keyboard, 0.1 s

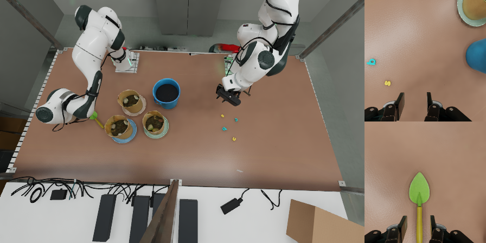R -670 877 334, -22 91 35, 72 -9 68, 40. L 244 735 391, -21 98 5, -83 -20 52, 39. Camera 1047, 1 95 31, 100 -1 0

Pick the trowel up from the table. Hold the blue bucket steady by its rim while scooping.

L> x1
